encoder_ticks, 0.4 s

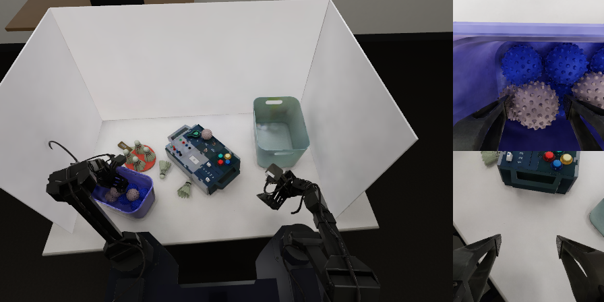R joints -6 -44 69 45 49 -84, 198 -192 200, 39 51 -77, 79 -61 0, 70. L joints 26 14 36 -1 39 48, 289 432 72, 0 0 -100, -41 -91 1, 62. Camera -186 -22 1054, 55 -3 -83, -6 -100 0
1976,1549,2832,2556,2609,1093,70,2349,2207,2462,2039,2493,2597,62

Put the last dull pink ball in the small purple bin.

1976,1549,2832,2556,2609,1093,70,2342,2129,2441,2043,2596,2588,63
